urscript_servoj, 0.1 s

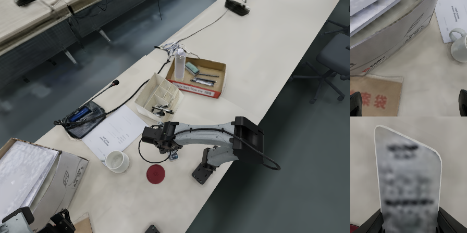R joints 28 75 46 -58 10 59, 195 -160 72, 11 -13 -98, -53 -85 5, 47. L joints 23 65 83 -76 19 27, 246 275 294, 57 -10 -81, -17 -98 0, 91. Camera 40 -7 830, 28 -34 -90, -75 -66 1
servoj([0.4905, 1.3087, 0.7988, -1.0198, 0.1752, 1.0370]) # right
rq_move(133) # right
servoj([0.3962, 1.1372, 1.4407, -1.3330, 0.3229, 0.4796]) # left
rq_move(18) # left

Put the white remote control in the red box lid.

servoj([0.3469, 1.1929, 0.8727, -1.1274, 0.1748, 0.9378]) # right
rq_move(246) # right
rq_move(16) # left
